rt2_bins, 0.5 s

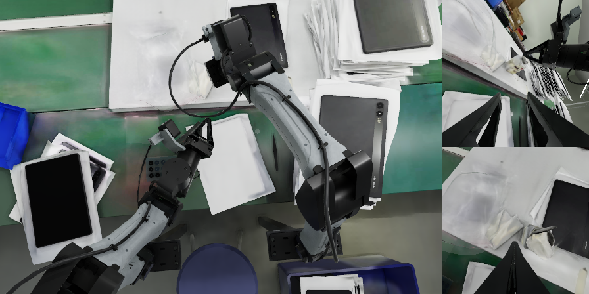R 496 -25 150, 55 23 -80, 39 -92 0, 0. L 339 33 126, 89 -38 -23, -4 -57 82, 42. Camera 145 1 766, 20 -2 -98, -8 -100 0

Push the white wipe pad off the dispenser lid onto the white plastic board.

0 136 105 128 128 128 116 255 128 128 128 128 128 128 146
